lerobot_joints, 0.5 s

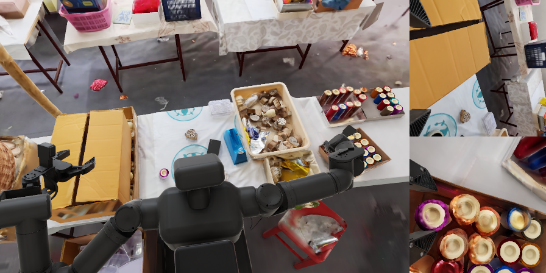R joints 86 -97 -46 -60 -140 22 -21, 343 -773 24, 26 -37 -89, -82 -57 0, 59. L joints 63 49 118 -137 82 75 -41, 270 439 424, 75 -29 -59, -38 -93 -2, 108. Camera -193 -15 1288, 49 -3 -87, -10 -99 -2
{"right_j1.pos": 85.8, "right_j2.pos": -97.2, "right_j3.pos": -46.1, "right_j4.pos": -60.3, "right_j5.pos": -140.0, "right_j6.pos": 22.2, "right_j7.pos": -20.7, "right_grip.pos": 55, "left_j1.pos": 63.0, "left_j2.pos": 48.7, "left_j3.pos": 118.3, "left_j4.pos": -136.6, "left_j5.pos": 82.1, "left_j6.pos": 75.2, "left_j7.pos": -41.5, "left_grip.pos": 100}

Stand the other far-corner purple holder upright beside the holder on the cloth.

{"right_j1.pos": 86.3, "right_j2.pos": -98.1, "right_j3.pos": -45.9, "right_j4.pos": -58.6, "right_j5.pos": -140.5, "right_j6.pos": 22.7, "right_j7.pos": -19.7, "right_grip.pos": 17, "left_j1.pos": 63.0, "left_j2.pos": 48.7, "left_j3.pos": 118.3, "left_j4.pos": -136.6, "left_j5.pos": 82.1, "left_j6.pos": 75.2, "left_j7.pos": -41.5, "left_grip.pos": 100}
